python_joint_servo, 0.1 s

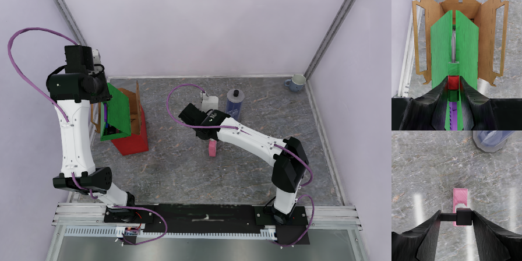R joints 53 105 93 -55 38 50, 307 -24 174, 67 -10 -73, -9 -99 6, 43. L joints 4 92 126 -83 -8 -6, 328 344 365, 64 19 -75, 23 -97 -4, 14. Camera -153 -5 970, 50 4 -87, 2 -100 -4
right.servo_j([0.929, 1.831, 1.627, -0.963, 0.655, 0.873])
right.gripper.move(0.043)
left.servo_j([0.063, 1.598, 2.199, -1.456, -0.144, -0.107])
left.gripper.move(0.014)

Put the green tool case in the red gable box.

right.servo_j([0.937, 1.785, 1.584, -0.898, 0.648, 0.850])
right.gripper.move(0.018)
left.servo_j([0.084, 1.684, 2.281, -1.332, -0.097, -0.090])
left.gripper.move(0.000)
